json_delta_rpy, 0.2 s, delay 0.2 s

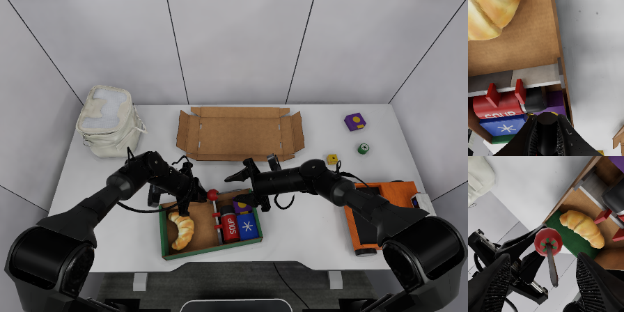R 300 13 157, 10 83 -55, -67 -35 -65, 52. L 295 106 111, 2 -48 -88, 100 0 2, 15. Camera 10 19 856, 49 -1 -87, -1 -100 0

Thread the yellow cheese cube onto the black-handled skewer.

{"right": {"position": {"x": 2.0, "y": -33.4, "z": 14.1}, "rotation": {"roll": -1.3, "pitch": -1.6, "yaw": 0.0}}, "left": {"grip": 0.00}}
